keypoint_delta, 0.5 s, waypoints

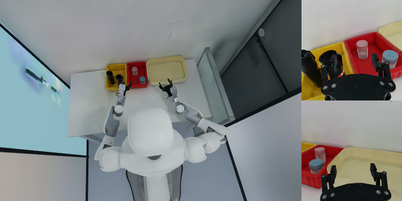R 96 1085 596, -42 -5 90, 90 -7 42, 70. L -215 1056 588, 11 10 99, 98 14 -12, 70. Camera 1242, -1 93 38, 100 1 0

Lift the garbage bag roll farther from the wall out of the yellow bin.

R500500500 L487457516430574500431599442
